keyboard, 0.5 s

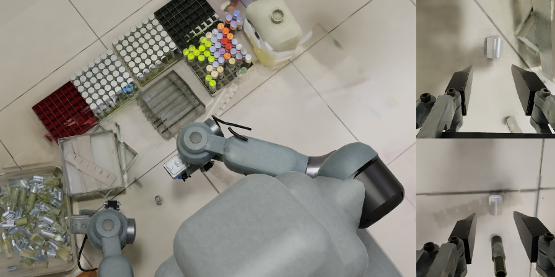R -25 1579 190, 0 100 0, -63 0 78, 40. L -262 1587 42, -14 98 15, 6 -14 99, 40. Camera 1659, 0 99 16, 100 0 0

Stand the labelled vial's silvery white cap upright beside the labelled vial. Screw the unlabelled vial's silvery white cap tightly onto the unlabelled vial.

R> x1 L> a6 f2 w1 e3 j5 x1
